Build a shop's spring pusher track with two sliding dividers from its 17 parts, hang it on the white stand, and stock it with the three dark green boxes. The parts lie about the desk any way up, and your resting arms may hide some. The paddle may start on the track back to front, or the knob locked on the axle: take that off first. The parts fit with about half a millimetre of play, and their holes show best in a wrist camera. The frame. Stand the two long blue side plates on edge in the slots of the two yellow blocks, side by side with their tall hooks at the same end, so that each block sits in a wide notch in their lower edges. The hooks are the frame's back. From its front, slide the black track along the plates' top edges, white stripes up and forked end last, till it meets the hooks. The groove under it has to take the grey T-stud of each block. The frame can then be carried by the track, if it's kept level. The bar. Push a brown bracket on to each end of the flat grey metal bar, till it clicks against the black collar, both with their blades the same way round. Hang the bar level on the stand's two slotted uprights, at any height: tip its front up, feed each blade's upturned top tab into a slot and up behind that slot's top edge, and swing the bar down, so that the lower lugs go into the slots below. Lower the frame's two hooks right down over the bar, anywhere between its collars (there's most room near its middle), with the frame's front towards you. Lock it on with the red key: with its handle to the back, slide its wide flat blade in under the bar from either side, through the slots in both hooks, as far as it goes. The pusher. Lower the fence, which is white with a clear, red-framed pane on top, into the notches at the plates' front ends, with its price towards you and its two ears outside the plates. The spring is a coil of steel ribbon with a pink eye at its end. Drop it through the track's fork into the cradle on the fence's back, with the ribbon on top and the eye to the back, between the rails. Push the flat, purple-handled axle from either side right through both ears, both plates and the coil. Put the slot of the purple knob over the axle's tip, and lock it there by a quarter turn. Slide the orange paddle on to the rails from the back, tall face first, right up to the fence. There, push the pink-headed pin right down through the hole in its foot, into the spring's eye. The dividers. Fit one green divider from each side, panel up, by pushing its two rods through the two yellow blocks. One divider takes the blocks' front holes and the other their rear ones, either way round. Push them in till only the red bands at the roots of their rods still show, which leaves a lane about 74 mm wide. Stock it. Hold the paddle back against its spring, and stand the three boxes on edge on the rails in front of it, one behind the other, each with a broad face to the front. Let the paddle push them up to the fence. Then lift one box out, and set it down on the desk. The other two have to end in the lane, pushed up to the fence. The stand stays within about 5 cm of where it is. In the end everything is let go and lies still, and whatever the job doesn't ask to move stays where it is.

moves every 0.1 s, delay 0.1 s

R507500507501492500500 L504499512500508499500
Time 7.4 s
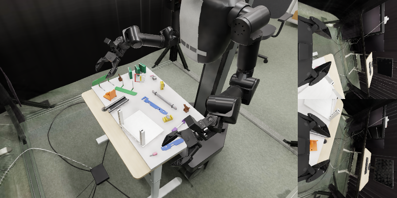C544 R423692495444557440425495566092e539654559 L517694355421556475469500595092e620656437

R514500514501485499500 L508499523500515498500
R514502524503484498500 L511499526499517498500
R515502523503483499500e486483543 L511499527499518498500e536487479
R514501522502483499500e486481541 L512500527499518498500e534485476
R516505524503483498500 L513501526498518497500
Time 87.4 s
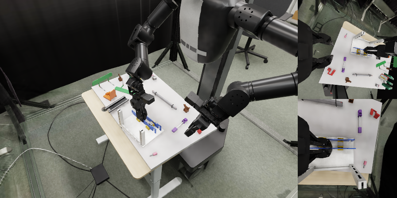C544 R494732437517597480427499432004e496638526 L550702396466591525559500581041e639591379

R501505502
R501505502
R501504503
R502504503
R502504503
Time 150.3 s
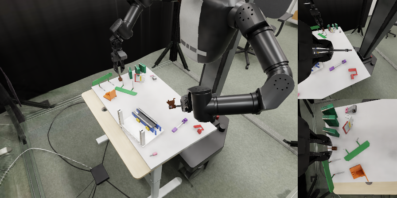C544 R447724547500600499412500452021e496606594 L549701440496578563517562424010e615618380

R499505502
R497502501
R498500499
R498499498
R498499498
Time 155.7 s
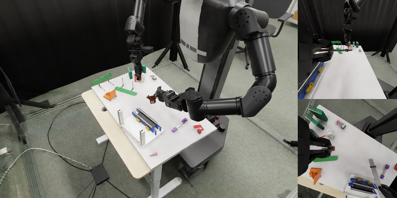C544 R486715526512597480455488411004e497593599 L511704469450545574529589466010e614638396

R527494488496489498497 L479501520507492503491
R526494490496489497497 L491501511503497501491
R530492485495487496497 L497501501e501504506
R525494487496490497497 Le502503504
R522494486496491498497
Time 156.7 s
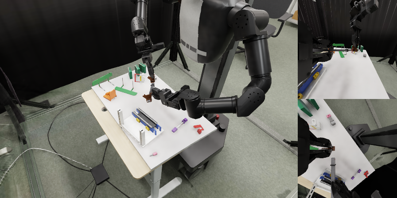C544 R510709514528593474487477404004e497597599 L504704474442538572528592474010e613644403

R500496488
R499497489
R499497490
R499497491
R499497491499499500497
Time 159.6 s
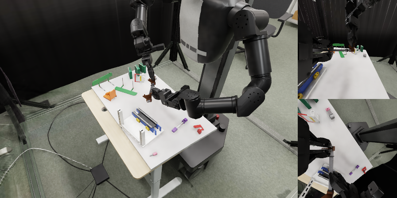C544 R510706504529592475488477403004e497606596 L504705474442538572528592474010e613644403

R499496488
R499496488
R499497489
R499497491
R499498492
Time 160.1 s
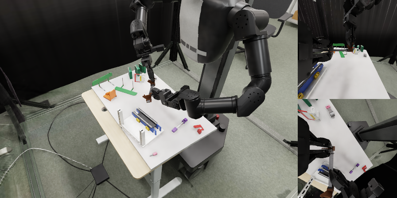C544 R509705499529592474488477403004e497610594 L504705474441538571528592474010e613644403

R499498491
R499497491
R499498495
R500499497
R500499497
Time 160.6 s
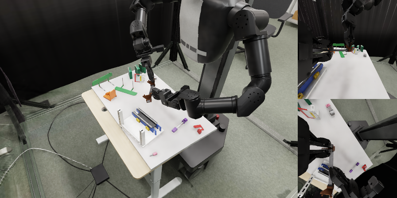C544 R509705497529592474488477403004e497612593 L504705474441538571528592474010e613644403

R500499497
R500499497
R500499497
R500499498
R500499498
R500499498
R500499498
R500499498
R500499498
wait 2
R500499499500501500514
R500499499500501500514
R500500499499500500511
hold
R500501503
R500501504
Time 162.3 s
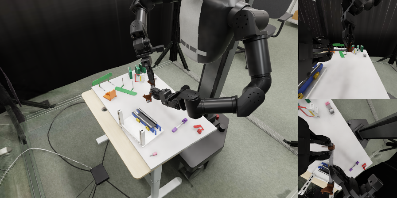C544 R509704496529592473487475404017e497611593 L504705474442538572528592474010e613644403

R500501504
R500501503
R500501503
R500501504
R496489507
R491476510
R485478498498501507500
R482484486495502513500
R488493479493503514500 L498502494503497493491
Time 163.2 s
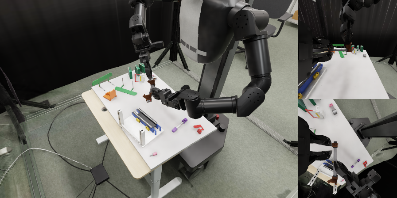C544 R504695493520592467488469406017e497607594 L504704474442538572528592474010e613644403

R489501477493503515500 L495503488507494487491
R495504476493503514500 L493503483507493485491
R495505475493503514500 L492503482507494485491
R495505476493503514500 L492502483507494485491
R495506476493504514500 L492503482506493485491
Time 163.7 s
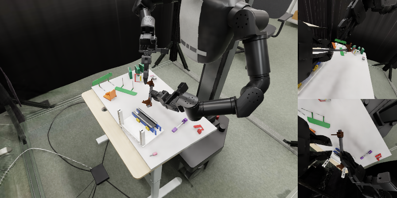C544 R496694479492588453493453412017e500615592 L503706470445543572553584489010e611644403

R495507476494504514500 L493503482507493485491
R495508476495504514500 L493503483507493485491
R494508476495504514500 L492503482506492485491
R494509477495504514500 L492502483506492485491
R493510477495505514500 L493502484506492485491
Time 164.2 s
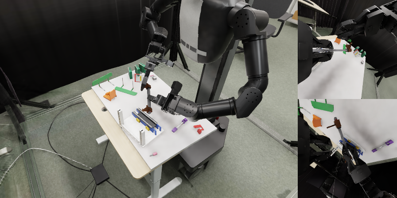C544 R489693461461571442505438421017e510634583 L501708461450550571577563509010e609644403

R493510476495505514500 L493502484506492486491
R493510476495504515500 L493501484506492486491
R492510476496505515500e528526473 L493501484506492485491
R492510476496505515500e529525470 L492500484505491485491
R490509476495506515500 L492499485505491486491
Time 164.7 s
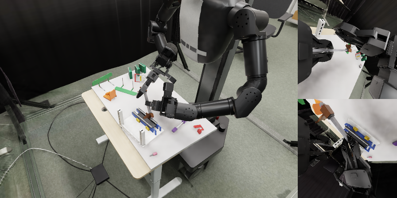C544 R484694446438548438518432429017e522648568 L499711454455556569589537528010e608644403

R489510477496506515500 L492499486506492486491
R492510475497505515500 L492500485505491486491
R495509487499503508500 L492500483505490486491
R500509499 L493499485505491486491
R500506505 L492499485504491486491e490502504
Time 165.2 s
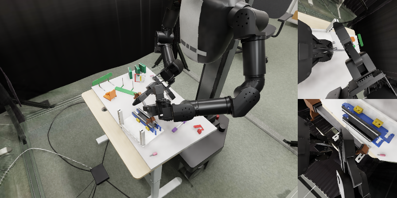C544 R480695436426531440526431433017e531655554 L497712447460561568589507545010e604644403

R500505504 L492498485504490486491e489502504
R500505504 L491498485505490486491
R500504504 L492499484505490486491
R500504504 L491500483504489486491
R500504504 L491501483504490486491
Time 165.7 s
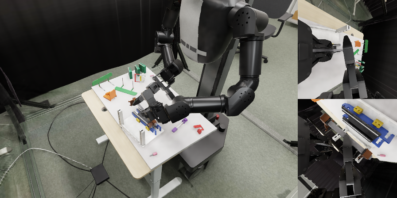C544 R480695436426531440526431433017e531655554 L494714440466566567577480560010e598644404

R500504504 L489501485503494492491
R500505504 L488501487501497497491
R501504503 L492502490
R501503502 L494502493500499499491
R501503502 L495502494
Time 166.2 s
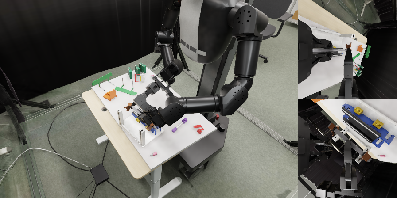C544 R479695436426531440526431432017e531655554 L490715435467567566571472564010e591643405

R501503502 L495502494500499499491
R501503502 L494502493500499498491
R500502502 L495501493
R500502502 L496500495
L499500498
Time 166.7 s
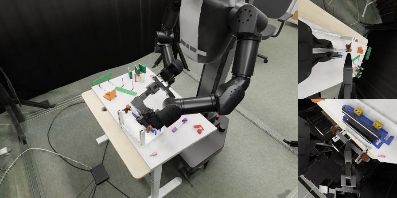C544 R479696437426532440526432432017e531655555 L488716432467568566570471565010e588642405

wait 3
L499499498
L499499497
L498499497
L498499497
L498499497499500501491
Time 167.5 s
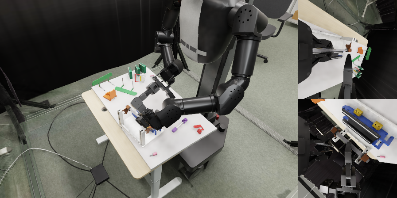C544 R480696437426532440526432432017e531655555 L487716432468568566570470565010e587642405

L498500497
L498500497
L498500497
L497500497
L497499497
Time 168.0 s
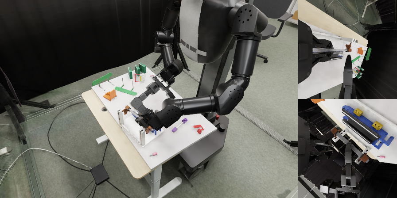C544 R480696437426532440526432432017e531655555 L487716431467568565570472565010e587642405

L498500497
L498500497
L498500497
L497499497
L498499498
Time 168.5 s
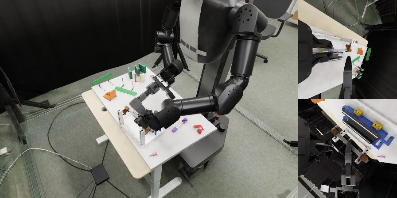C544 R480696437426532440526432432017e531655555 L486716430467568565570472565010e585641405

hold
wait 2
L498499498
L497499497
L497498498
L499496499
